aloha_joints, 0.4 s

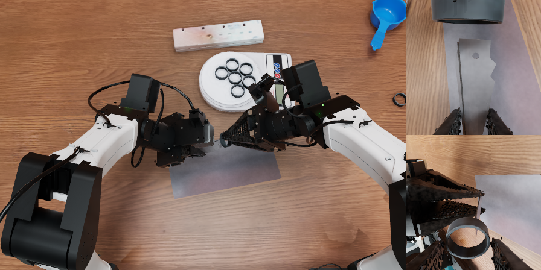R joints 20 96 55 -24 -51 31, 289 -5 114, -1 81 -58, -2 -58 -81, 31. L joints -14 102 53 -28 42 71, 286 61 64, -1 -70 -72, -100 0 1, 17. Camera 21 46 901, 33 1 -94, -2 -100 -1
[-0.241, 1.782, 0.923, -0.494, 0.741, 1.232, 0.19, 0.355, 1.682, 0.964, -0.413, -0.898, 0.548, 0.35]

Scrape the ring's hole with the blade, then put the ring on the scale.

[-0.241, 1.772, 0.934, -0.504, 0.751, 1.228, 0.00, 0.355, 1.682, 0.964, -0.413, -0.898, 0.548, 0.00]
